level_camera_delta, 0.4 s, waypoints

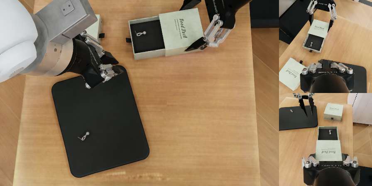R 62 670 323, -56 82 -9, -16 0 99, 78. L -66 627 233, 38 90 20, 46 0 -89, 18. Camera 1160, -4 96 28, 100 4 0

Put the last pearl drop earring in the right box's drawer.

R500500500500500500493 L431520377500475500501
